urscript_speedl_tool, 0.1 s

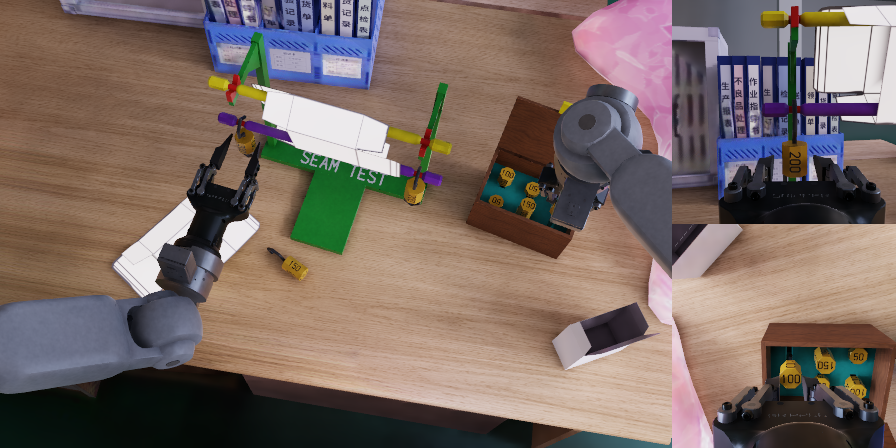R 340 1037 466, 13 98 17, -91 6 40, 23. L -139 996 547, 31 0 95, 95 0 -31, 44. Camera 1163, 0 92 39, 100 0 0

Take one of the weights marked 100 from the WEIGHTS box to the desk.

speedl(in_tool([-0.002, 0.024, -0.144, -0.33, 0.01, 0.06]), a=5) # right
rq_move(223) # right
speedl(in_tool([0.000, 0.000, 0.000, 0.00, 0.00, 0.00]), a=5) # left
rq_move(144) # left
